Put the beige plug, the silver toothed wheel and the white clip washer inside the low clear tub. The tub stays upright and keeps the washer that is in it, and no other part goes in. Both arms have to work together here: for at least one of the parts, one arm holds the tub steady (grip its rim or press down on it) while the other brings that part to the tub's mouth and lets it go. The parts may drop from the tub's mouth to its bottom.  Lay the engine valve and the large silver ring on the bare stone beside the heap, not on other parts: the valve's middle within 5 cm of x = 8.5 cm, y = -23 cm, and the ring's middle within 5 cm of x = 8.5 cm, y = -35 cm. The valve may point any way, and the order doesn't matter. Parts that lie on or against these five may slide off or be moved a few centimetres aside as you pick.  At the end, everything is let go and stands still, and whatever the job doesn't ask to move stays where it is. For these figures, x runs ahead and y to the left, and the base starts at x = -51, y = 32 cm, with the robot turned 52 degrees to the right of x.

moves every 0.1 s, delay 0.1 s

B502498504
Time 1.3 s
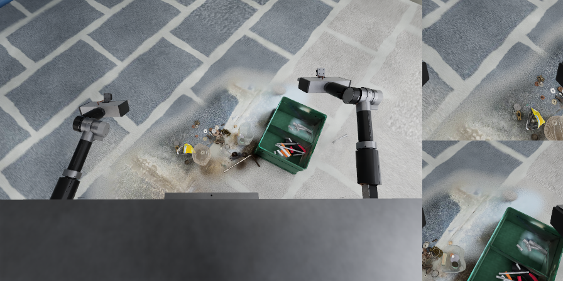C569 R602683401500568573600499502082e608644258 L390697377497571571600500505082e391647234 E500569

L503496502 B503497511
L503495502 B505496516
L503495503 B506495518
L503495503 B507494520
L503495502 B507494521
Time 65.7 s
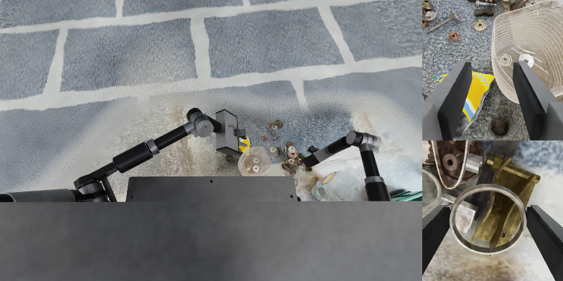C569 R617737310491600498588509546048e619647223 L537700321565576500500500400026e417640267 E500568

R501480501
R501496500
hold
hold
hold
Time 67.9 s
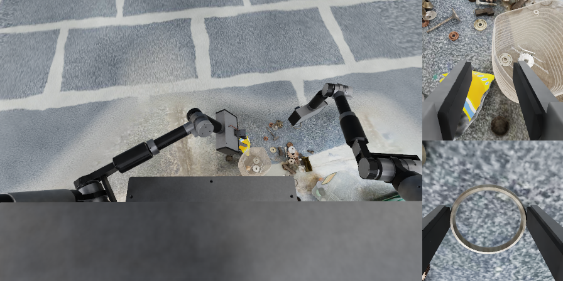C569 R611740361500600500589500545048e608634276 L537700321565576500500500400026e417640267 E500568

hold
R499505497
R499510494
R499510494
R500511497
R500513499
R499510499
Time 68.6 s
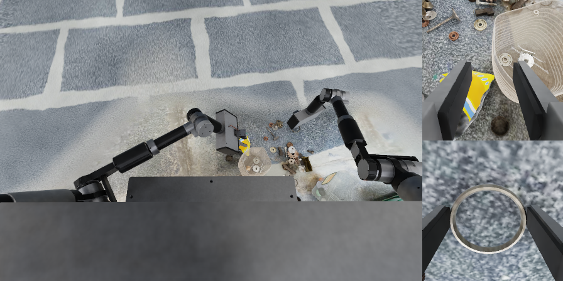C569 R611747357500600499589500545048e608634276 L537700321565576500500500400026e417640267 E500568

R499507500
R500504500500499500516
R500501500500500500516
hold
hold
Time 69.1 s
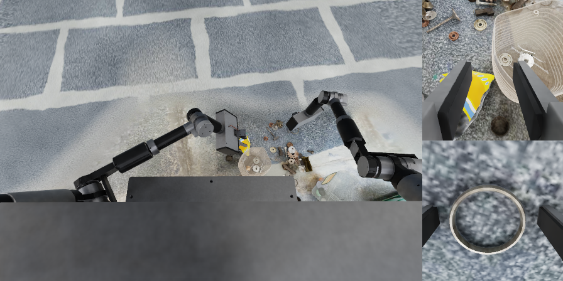C569 R611748358500600500589500545064e608634276 L537700321565576500500500400026e417640267 E500568

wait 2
R500488500
R500475500
R501467492
R501460485
R501459477
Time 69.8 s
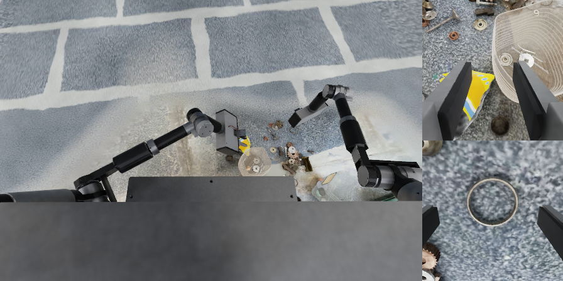C569 R610733356500600500589500546064e609638269 L537700321565576500500500400026e417640267 E500568

R501458473
R501468476
R501477481
R501488490
R501497498
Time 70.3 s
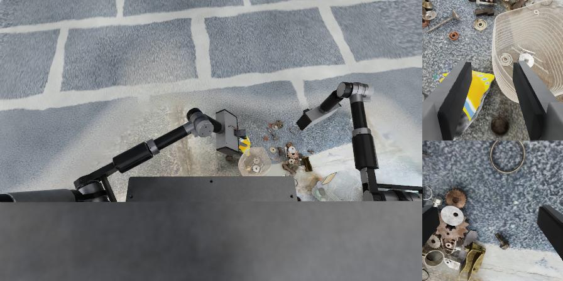C569 R610717345500600500589500546064e612643256 L537700321565576500500500400026e417640267 E500568

hold
hold
hold
hold
hold
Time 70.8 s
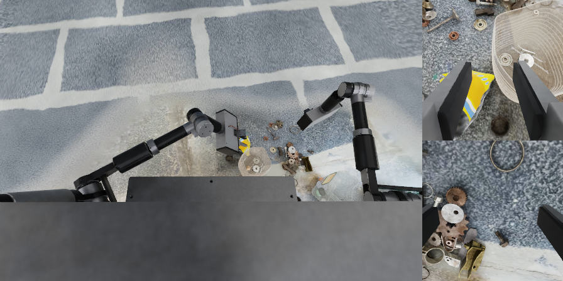C569 R610717345500600500589500546064e612643256 L537700321565576500500500400026e417640267 E500568

hold
hold
hold
hold
hold
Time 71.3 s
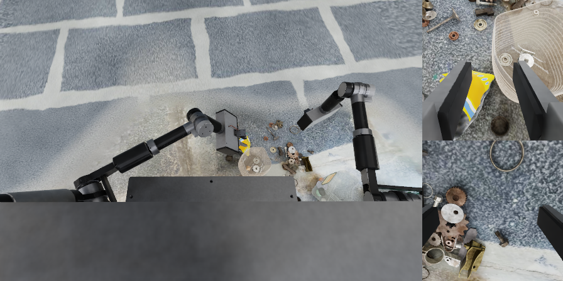C569 R610717345500600500589500546064e612643256 L537700321565576500500500400026e417640267 E500568

hold
hold
hold
hold
hold
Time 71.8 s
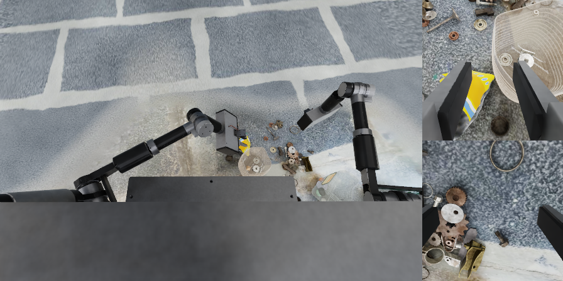C569 R610717345500600500589500546064e612643256 L537700321565576500500500400026e417640267 E500568

done
